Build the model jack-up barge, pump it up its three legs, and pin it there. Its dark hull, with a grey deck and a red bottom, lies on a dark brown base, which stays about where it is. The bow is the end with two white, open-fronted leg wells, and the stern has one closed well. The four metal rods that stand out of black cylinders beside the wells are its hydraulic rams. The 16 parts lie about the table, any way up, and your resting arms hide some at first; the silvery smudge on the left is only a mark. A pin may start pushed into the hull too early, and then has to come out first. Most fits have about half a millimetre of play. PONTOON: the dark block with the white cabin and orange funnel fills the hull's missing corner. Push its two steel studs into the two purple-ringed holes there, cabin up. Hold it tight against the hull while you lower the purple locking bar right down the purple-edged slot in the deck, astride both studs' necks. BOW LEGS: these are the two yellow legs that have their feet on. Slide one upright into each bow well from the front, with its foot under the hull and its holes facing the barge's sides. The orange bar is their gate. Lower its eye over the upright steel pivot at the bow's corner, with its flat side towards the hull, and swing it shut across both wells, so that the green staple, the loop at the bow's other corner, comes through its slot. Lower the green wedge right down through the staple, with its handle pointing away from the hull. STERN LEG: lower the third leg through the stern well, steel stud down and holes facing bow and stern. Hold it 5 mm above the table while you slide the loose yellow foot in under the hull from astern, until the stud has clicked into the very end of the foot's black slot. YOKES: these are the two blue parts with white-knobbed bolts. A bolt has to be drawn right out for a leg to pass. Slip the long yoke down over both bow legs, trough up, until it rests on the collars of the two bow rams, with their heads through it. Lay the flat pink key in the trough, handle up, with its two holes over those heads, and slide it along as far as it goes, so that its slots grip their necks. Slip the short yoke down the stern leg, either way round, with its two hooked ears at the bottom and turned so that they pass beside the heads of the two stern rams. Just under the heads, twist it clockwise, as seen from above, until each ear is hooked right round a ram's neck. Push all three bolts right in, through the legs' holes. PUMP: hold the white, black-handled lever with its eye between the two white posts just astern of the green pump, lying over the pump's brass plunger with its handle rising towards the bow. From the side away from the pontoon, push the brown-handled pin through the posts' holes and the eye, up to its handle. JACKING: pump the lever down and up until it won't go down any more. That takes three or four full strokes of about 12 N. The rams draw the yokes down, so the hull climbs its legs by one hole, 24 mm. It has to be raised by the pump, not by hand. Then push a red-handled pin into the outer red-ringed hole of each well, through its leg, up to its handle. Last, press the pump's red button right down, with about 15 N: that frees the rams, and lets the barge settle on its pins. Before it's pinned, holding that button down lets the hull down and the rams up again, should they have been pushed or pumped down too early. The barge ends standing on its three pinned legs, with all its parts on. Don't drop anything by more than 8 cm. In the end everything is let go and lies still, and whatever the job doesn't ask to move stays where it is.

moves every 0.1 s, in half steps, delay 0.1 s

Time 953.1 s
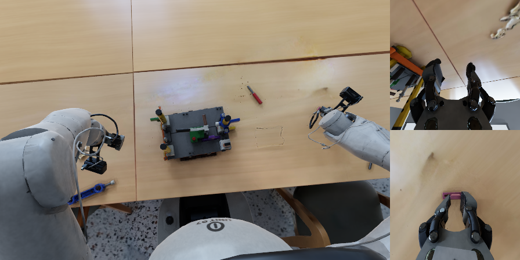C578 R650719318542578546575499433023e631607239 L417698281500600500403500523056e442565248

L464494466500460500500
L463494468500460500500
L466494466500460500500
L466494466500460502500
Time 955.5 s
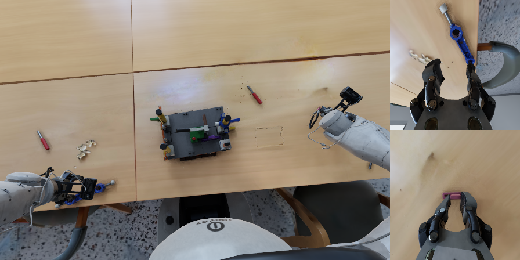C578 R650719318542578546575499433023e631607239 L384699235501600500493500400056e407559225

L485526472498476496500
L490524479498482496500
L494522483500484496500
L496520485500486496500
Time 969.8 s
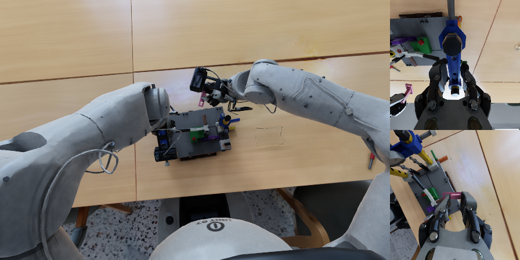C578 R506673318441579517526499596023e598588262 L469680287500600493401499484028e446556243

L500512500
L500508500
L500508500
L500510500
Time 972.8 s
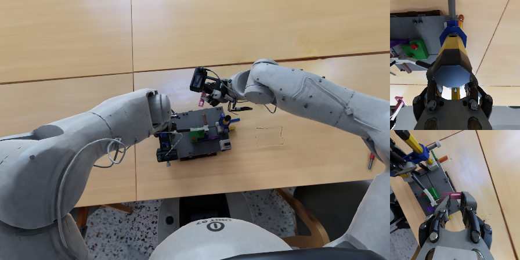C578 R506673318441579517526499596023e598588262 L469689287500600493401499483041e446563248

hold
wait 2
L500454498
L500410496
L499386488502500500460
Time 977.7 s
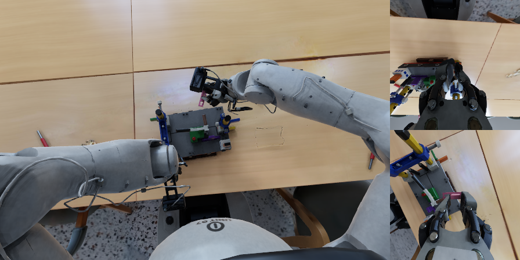C578 R506673318441579517526499596023e598588262 L476689248502599485401500483000e437558243

L497500510
L497500510
L496502514
L499502510
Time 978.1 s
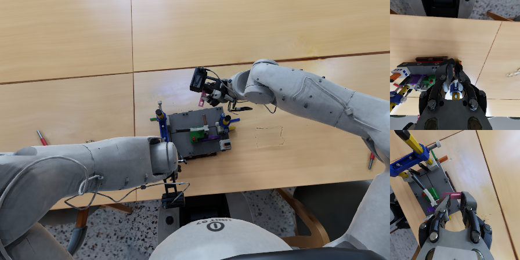C578 R506673318441579517526499596023e598588262 L475689250502599484401500483000e437558243

L499502510
L497500510
L497500512
L497500510
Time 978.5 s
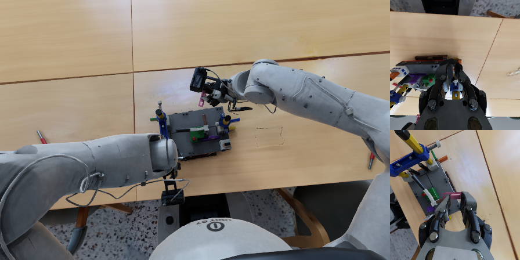C578 R506673318441579517526499596023e598588262 L475689251502599484401500483000e437558243

L499502510
L499502510
L497500512
L497500512
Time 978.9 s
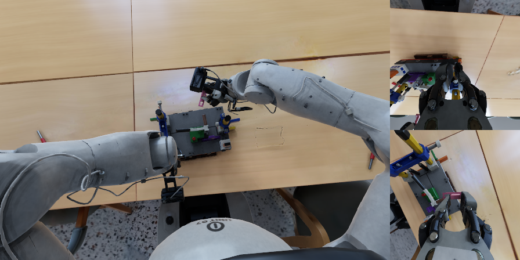C578 R506673318441579517526499596023e598588262 L475689253502599484401500483000e437558243

L496500514
L498502514
L499502512
L497502512
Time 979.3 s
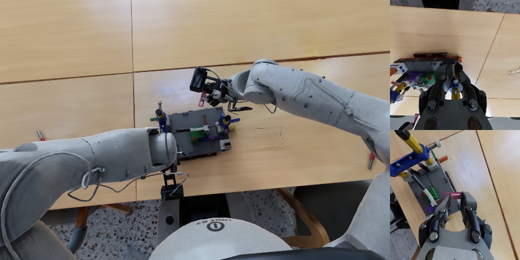C578 R506673318441579517526499596023e598588262 L475689255502599483401500483000e437559243

L497500510e492504501
L500500500500500500500
hold
hold
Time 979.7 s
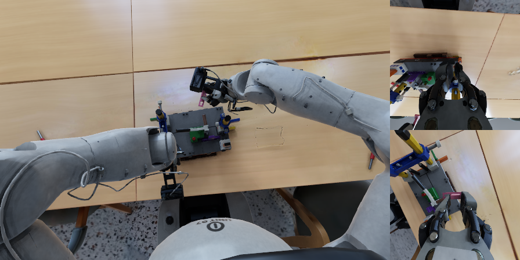C578 R506673318441579517526499596023e598588262 L475689255503598483401500483000e436559243

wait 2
L474496485
L449492468502498502500
L442490457
L439498471506496503540
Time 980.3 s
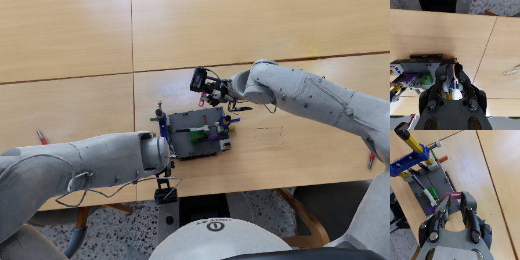C578 R506673318441579517526499596023e598588262 L468688251502599484401499483000e432558241

L431508486510492503540e445498472
L427512490510490503534e441504473
L455508491504492502514
L455506493504494502500
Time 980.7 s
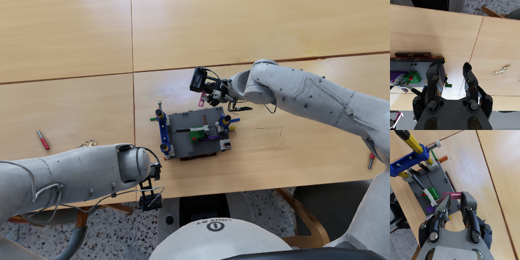C578 R506673318441579517526499596023e598588262 L455690249500600490402498478041e422557236

L440510497508492503500
L426512494508490503500
L455508493504494502500
R480498480500492500490 L454506497506492503500
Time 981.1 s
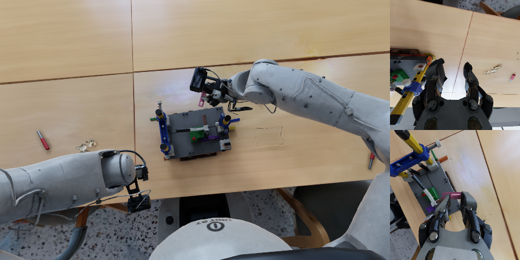C578 R506673318441579517526499596023e597588262 L444692248498600495404497474043e417556232

R460496459500484500490 L441508504508492503500
R446494446500480500490 L427512502508490503500
R465494468500488500490 L456508501506494501500e472506479
R467494468500488502490e494506503 L453506505504494502500e474506479
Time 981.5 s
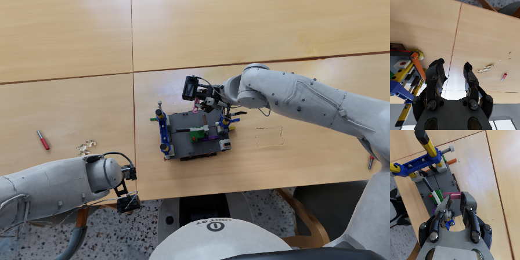C578 R499673311440579511517500598023e595587263 L433694249496600500405497469043e412557228

R460494461502484500490e489510505 L441508509506492503500
R448496446500480500490 L426510512508490503500
R466498464498488502490 L455506507506494503500
R468498466500488500490 L453506509506494503500
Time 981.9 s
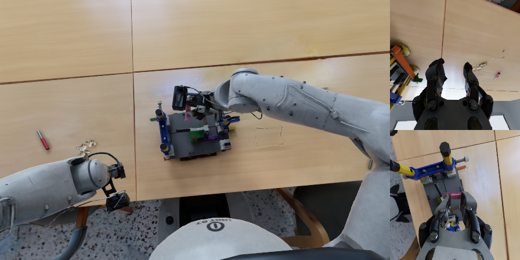C578 R491671304439579505507499600023e592588264 L421695251494600504406496465043e407558224

R460496457500486500490 L440508513506494503500
R448494444500480500490 L426510516508492503500
R468496466500488500490 L455506509506494503500
R468498466500488500490e485512506 L453506507504494502500
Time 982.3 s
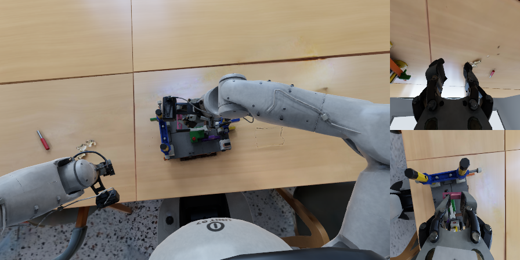C578 R483670296438579499497499600023e587588265 L410697253492599509408496461043e405559222

R460500457500484500490e479516508 L440508511506494503500
R447496448498482502490 L426510514508492503500
R467498468500488500490 L453508507504494500500
R474518483 L453508507504494502500
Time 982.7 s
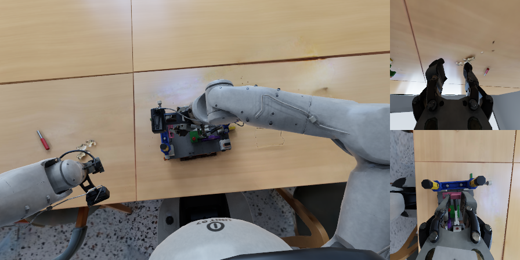C578 R476670287439579493487499599023e583590266 L399699256490599513410497457043e402561221

R469538488500496500490 L442510512506494503500
R462548480 L428512514508492503500
R477532487 L453508507506494503500
R492514495e496518504 L453508509504494502500
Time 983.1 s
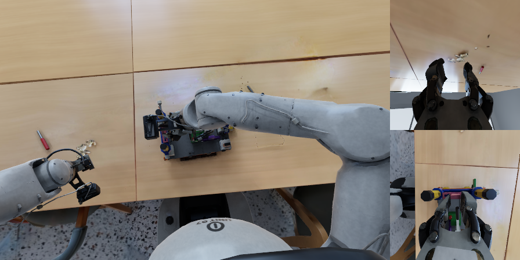C578 R470676284439579491484499599023e577593267 L388700259488598517412497454043e399564219

R500502504e502512502 L442508514506494503500
L428510518508492503500
L455508509504494500500
L454508511504496502500
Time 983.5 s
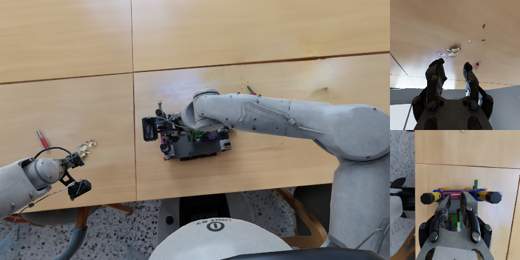C578 R469677284439579491484500599023e577595268 L377702262485597521414498450043e397567219

L444510518504496502500
L431510522506494503500
L456506513
L458506513504496500500
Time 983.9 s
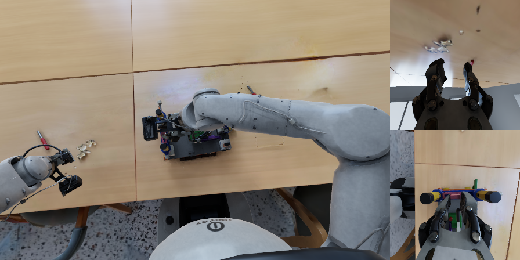C578 R469677284439579491484499599023e577595268 L365703265482595524415498447043e394571218

L447508522504496500500
L432510529506494503500
L458508517
L458508515504496500500
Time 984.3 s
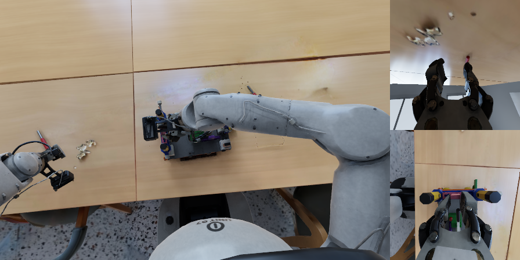C578 R469677284439579491484499599023e577595268 L355704270480594527417498444043e392576219

L447508522506494501500
L437508525506494503500
L458508515
L466506512502496500500
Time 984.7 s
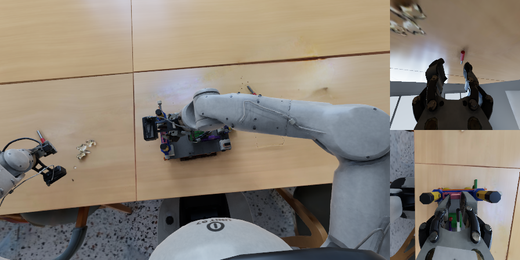C578 R469677284439579491484499599023e577595268 L345706274478593529419499442043e391582220

L468506513504496500500
L468506513
L475506509502498500500
L481504508
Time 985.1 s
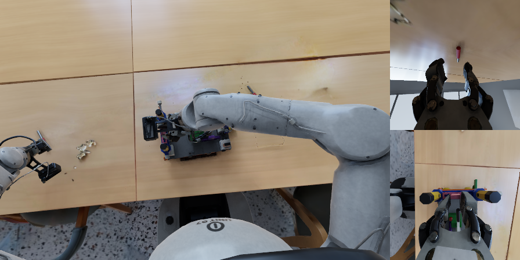C578 R469677284439579491484499599023e577595268 L338707276477592531420500440043e390586221

L487504507
L489504505502498500500
L491502505
L491502505
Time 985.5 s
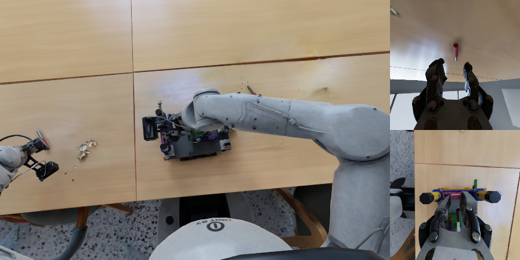C578 R469677284439579491484499599023e577595268 L335707278476592532421500439043e390589222

L491502505
L491502505
L498502504
hold
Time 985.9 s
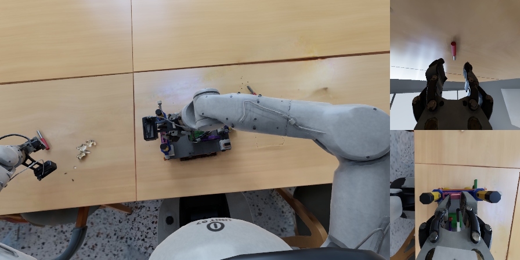C578 R469677284439579491484499599023e577595268 L332707278475592532421500438043e390591222

L506500503
L504500502
L504500502
L504500502
L506500503
L506500503
L504500502
L504500502
L504500502
L504500502
L504500502
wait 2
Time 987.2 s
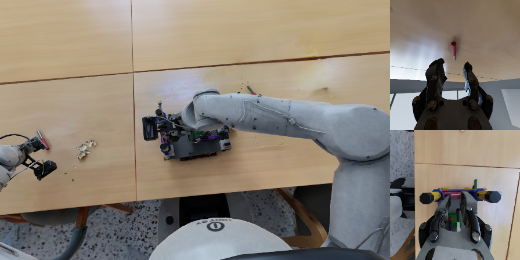C578 R469677284439579491484499599023e577595268 L333707278476592532421500439043e390592222

hold
R500502502500498500490 L500526502
L498546504
R498502502500498500490 L498546498
R496504498500496498490 L496536498
R498504500 L496532502
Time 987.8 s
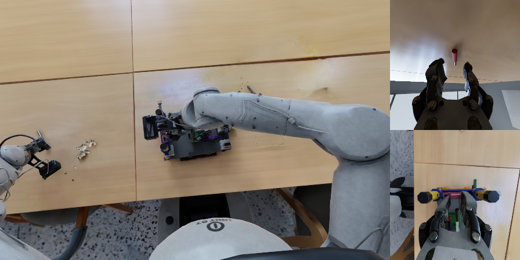C578 R469677285439579490483499599023e576595268 L333714279476592532421501439043e391598224

L496530502
R500504500500498500490 L498524500
R500504498 L498514498
R498502498 L498510500
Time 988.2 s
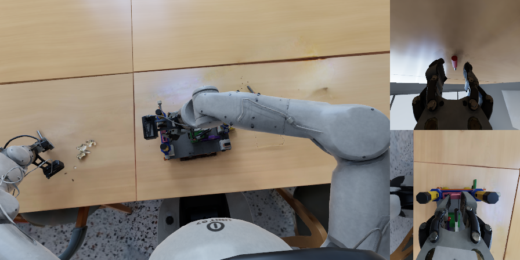C578 R469678285440579490482499598023e576596268 L332719279476592532421501439043e392603226

R498502496 L498512502
R498502496 L498514502
R498502496 L498514500
L498512500
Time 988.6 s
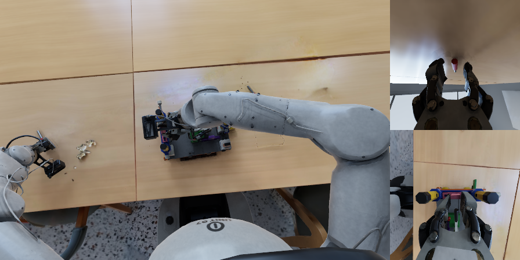C578 R469678286440579490482499598023e576596268 L332722280476592532421501439043e393606226

L498512500
L498508500
L500504498502500500460
L500500500502500500460
